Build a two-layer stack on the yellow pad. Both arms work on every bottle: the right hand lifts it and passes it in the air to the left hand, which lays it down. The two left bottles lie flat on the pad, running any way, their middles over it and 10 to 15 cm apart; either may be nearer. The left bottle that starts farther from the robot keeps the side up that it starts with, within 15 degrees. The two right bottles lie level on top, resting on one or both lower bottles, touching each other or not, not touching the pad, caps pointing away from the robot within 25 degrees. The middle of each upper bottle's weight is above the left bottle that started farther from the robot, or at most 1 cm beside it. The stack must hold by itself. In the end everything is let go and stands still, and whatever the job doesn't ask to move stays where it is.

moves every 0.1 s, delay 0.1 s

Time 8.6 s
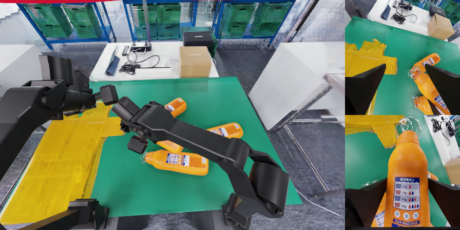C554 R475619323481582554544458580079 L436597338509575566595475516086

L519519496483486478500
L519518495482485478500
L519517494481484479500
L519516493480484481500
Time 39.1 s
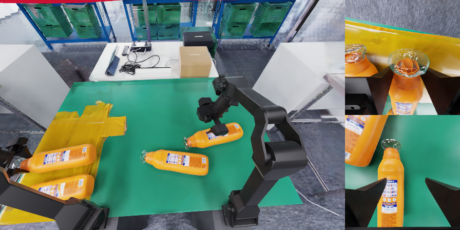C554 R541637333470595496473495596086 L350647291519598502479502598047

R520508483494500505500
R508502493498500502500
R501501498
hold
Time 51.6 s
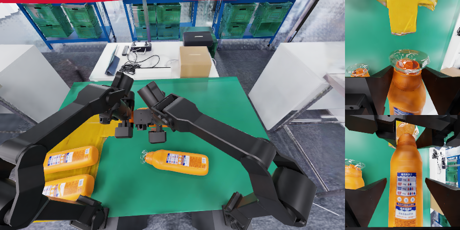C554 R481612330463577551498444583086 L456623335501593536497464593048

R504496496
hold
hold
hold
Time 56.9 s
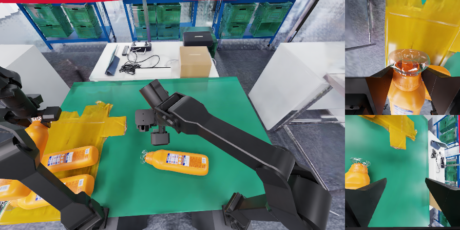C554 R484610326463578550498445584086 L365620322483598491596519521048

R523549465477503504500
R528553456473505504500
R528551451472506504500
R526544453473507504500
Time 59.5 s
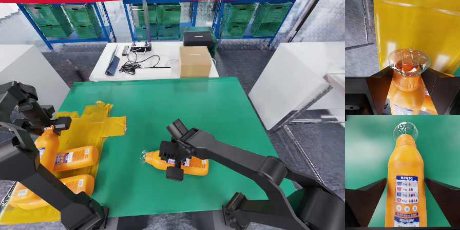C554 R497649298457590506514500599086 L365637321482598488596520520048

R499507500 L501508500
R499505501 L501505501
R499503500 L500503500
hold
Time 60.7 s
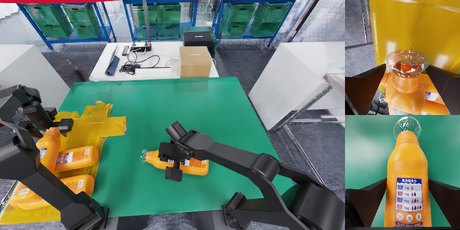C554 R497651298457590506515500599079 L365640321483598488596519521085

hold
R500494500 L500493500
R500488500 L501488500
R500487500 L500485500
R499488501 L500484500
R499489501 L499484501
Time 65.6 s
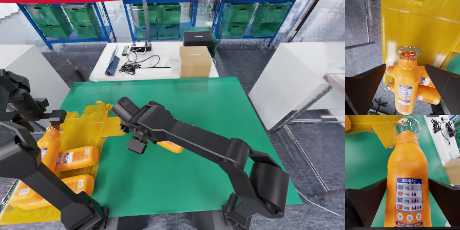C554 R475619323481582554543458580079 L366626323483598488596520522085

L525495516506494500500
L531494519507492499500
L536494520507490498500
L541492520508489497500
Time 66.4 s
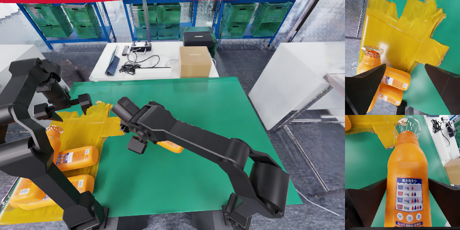C554 R475619323481582554543458580079 L395620336488599502587510549085

L556491509507486493500
L557490507506486492500
L555491503505487492500
L554491500505487491500
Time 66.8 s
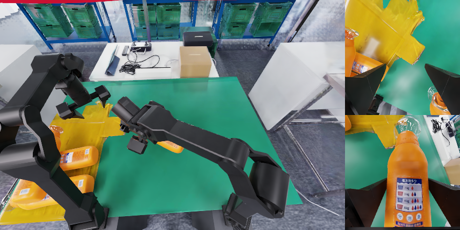C554 R475619323481582554543458580079 L418617340496599509576497565085

L552491497503488491500
L549491495502488491500
L545491493502489492500
L540492491501490492500
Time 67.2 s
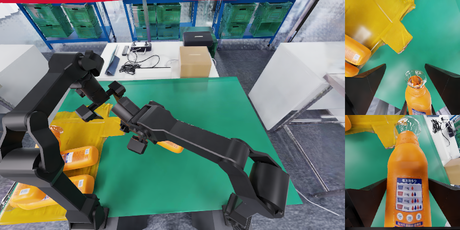C554 R475619323481582554543458580079 L438613338504599513563487577085

L536494490500492493500
L530495491500493494500
L524496492500494495500
L517496494500496496500
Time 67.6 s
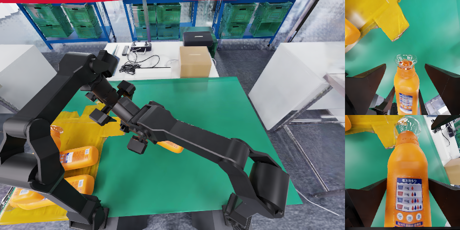C554 R475619323481582554543458580079 L451611335511598514552482583085

L510498496499497497500
L504499498
L502499499
hold
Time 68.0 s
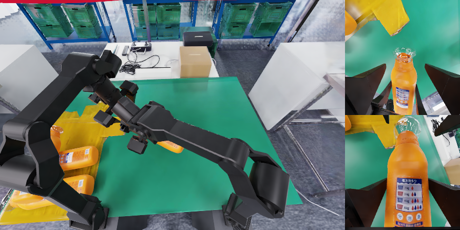C554 R475619323481582554543458580079 L455610334513598514549481585085

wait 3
L501507501
L504525503500499501500
L506538503
L505534501500498500500
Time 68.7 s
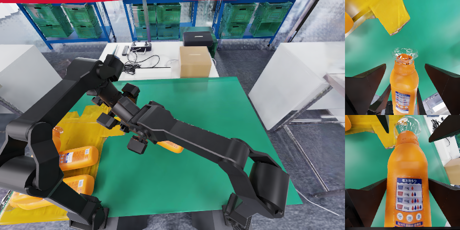C554 R475619323481582554543458580079 L456616334513598514548481586085

L501516500
L500503500
L500499500
hold
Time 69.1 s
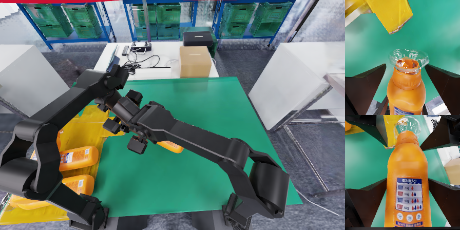C554 R475619323481582554543458580079 L457622334513598515547481586085

hold
hold
L500500500500500500460
L499500500500500500460
L500500500500500500460
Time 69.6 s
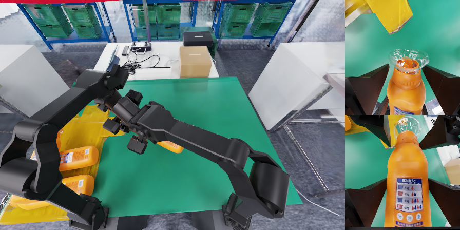C554 R475619323481582554543458580079 L457622334513598515547481586062

L500500500500500500460
L501500500500501500460
L500500501500500500460
L500499500500500500460
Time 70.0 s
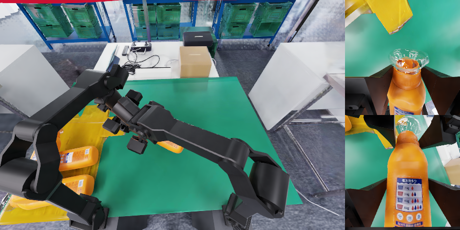C554 R475619323481582554544458580079 L457622334513598515547481586049

R500500500500500500514
R501500500500500500508
R500500500500500500508
hold
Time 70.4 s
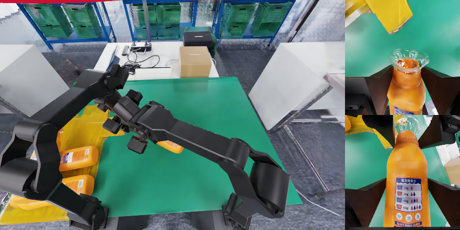C554 R475619323481582554544458579085 L457622334513598515547481586049

hold
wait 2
R501492495
R506473483
R510459473
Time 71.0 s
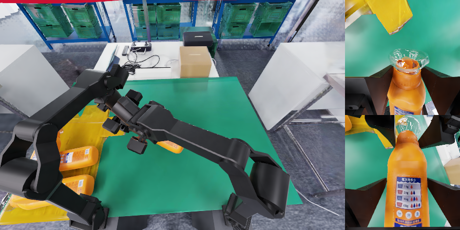C554 R475617322482582554543458580086 L456622334512598515547481586049

R510462476
R505482489
R502496498
hold
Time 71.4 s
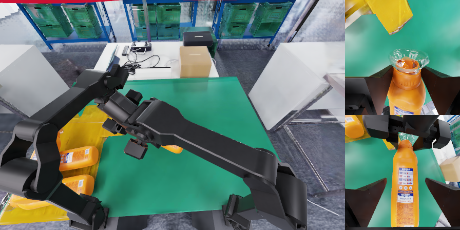C554 R478605314481582554543458580086 L456622334512598515547481586049

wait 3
L499501501
L494502502500502502490
L488502503500505503490
L480502504500507505490
L473503504500508507490
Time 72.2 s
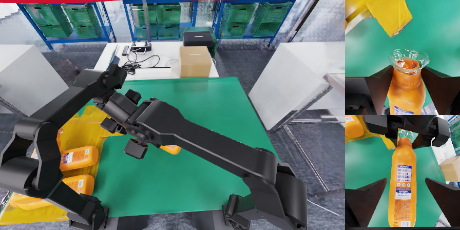C554 R478606315481582554543458580086 L453623335511598514551482584049

L469504504499510508490
L465505504498512509490
L461505504498514509490
L457505502497515509490
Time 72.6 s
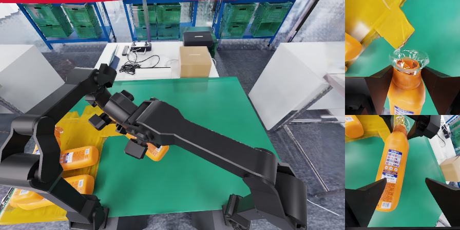C554 R478606315481582554543458580086 L441624337503599512564489576049

L455505499495515509490
L455505496494516509490
L454505495494516508490
L454504492493516508490
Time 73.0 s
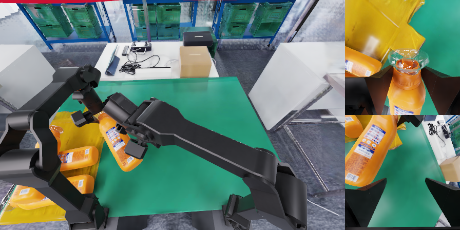C554 R478606315481582554543458580086 L423627336494600506579501561049

L456504490492516507490
L458503489491516506490
L461503488491515504490
L465503487492514503490
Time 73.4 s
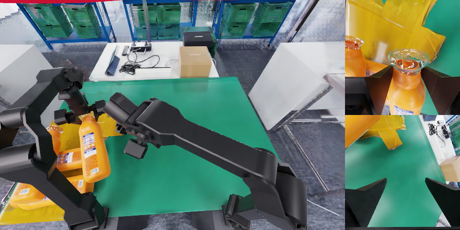C554 R478606315481582554543458580086 L405628333486599498590513541049

L468502487492512503490
L473503489493510502490
L479502490494508501490
L485501492496506501490
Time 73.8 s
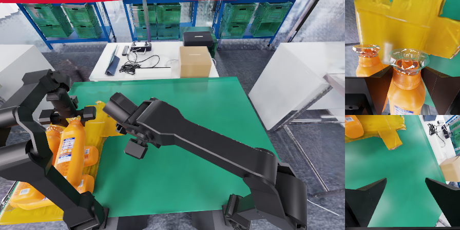C554 R478606315481582554544458580086 L393629328483598491595519525049

L491501495497504501490
L497500498
hold
hold
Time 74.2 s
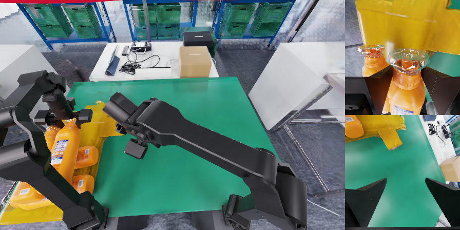C554 R478606315481582554544458580086 L390629326482598488596520520049

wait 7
L499506500
L498511500
L499513499
L498511499
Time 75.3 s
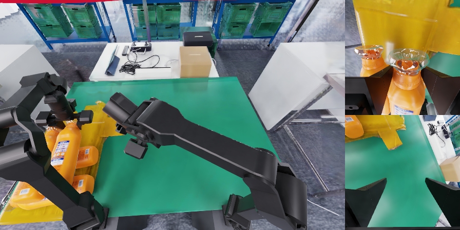C554 R478606315481582554544458580086 L390632326482598488596520520049

L498511499
L498510500
L498510499
L499506500
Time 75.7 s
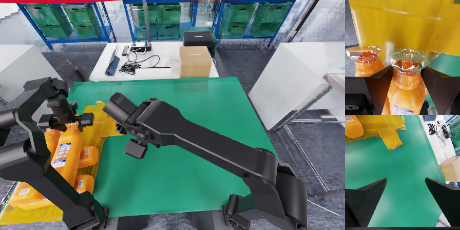C554 R478606315481582554544458580086 L389636326482598488596520520049

L500505500
L500504500
L501503500
hold
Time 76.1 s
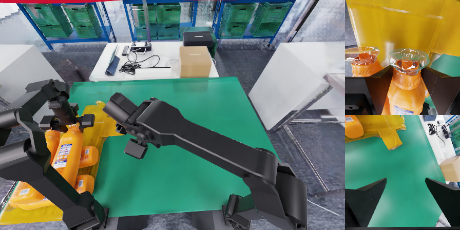C554 R478606315481582554544458580086 L389638326482598488596520520049

L500501499500500499538
L500500500500500499538
L500501500500500500536
L500500501500500500514
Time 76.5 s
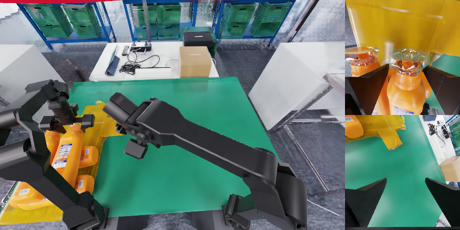C554 R478606315481582554544458580086 L389638326482598488596520520080

hold
hold
hold
hold
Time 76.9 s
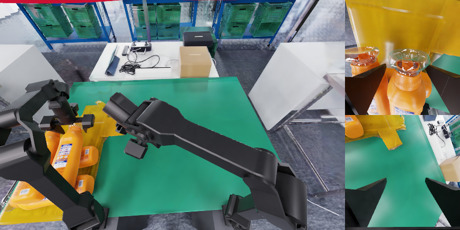C554 R478606315481582554544458580086 L389638326482598488596520520085

hold
L500494500
L500488499
L501485500
L500485500
L500486500
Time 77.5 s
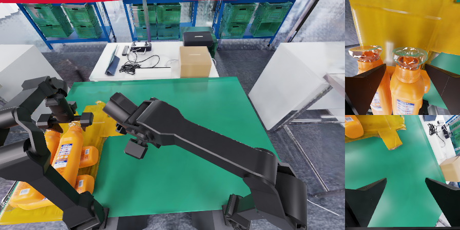C554 R478606315481582554544458580086 L389634326482598488596520520085

L500492500
L501498500
hold
hold
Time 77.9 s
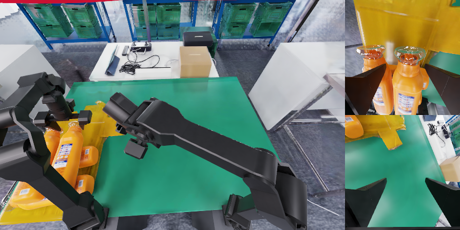C554 R478606315481582554544458579086 L389631326482598488596520520085

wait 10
L499486502503501501500
L498457504509502502500
L499432502514503503500
L501440498512502503500
L501472498505501502500
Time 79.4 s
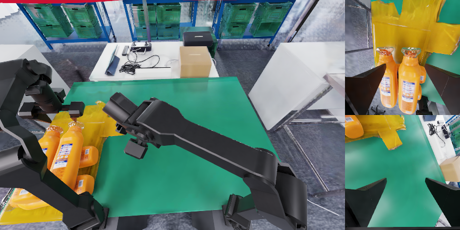C554 R478605315481582554544458579086 L388614327479598501596520520085

L501495500
hold
hold
hold
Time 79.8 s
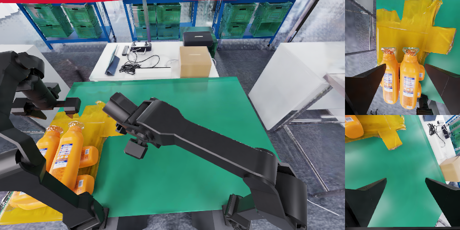C554 R478605315481582554544458579086 L388610327478598503596521520085

hold
hold
hold
hold
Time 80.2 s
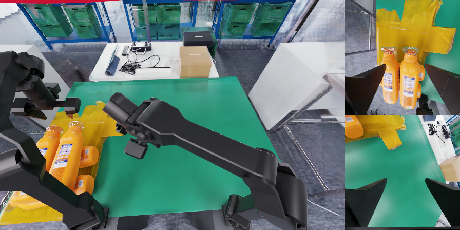C554 R478605315481582554544458579086 L388610327478598503596521520085

hold
hold
hold
hold
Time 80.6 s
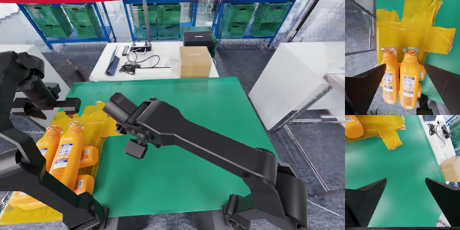C554 R478605315481582554544458579086 L388610327478598503596521520085

hold
hold
hold
hold
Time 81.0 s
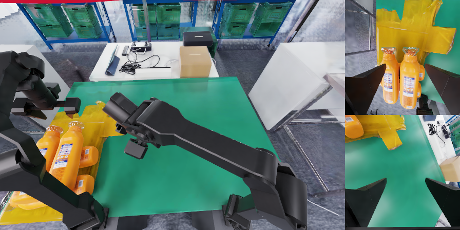C554 R478605315481582554544458579086 L388610327478598503596521520085

done
